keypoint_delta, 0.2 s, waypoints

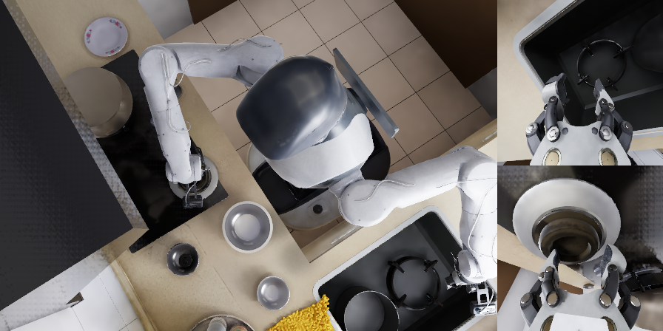R -225 1351 231, -11 99 8, -99 -10 -9, 80. L 717 1328 -154, 18 91 -37, -98 13 -15, 49. Camera 1574, 0 98 20, 100 0 0

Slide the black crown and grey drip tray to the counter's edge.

R518497507502500504493498502 L500500500496501500504500501
